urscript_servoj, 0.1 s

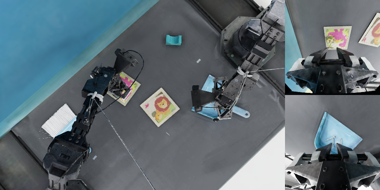R joints 19 2 49 2 39 54, -84 -220 21, 0 1 -100, 80 -60 -1, 16. L joints 28 32 -5 -1 64 16, 221 45 43, -1 0 -100, -98 -21 1, 33. Camera -37 123 1396, 12 -10 -99, -67 -74 0
servoj([0.3304, 0.0342, 0.8477, 0.0333, 0.6791, 0.9419]) # right
rq_move(194) # right
servoj([0.4898, 0.5520, -0.0929, -0.0091, 1.1114, 0.2863]) # left
rq_move(130) # left

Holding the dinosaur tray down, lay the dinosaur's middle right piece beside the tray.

servoj([0.3314, 0.0272, 0.8519, 0.0306, 0.6745, 0.9394]) # right
rq_move(192) # right
servoj([0.4898, 0.5524, -0.0929, -0.0091, 1.1128, 0.2869]) # left
rq_move(127) # left
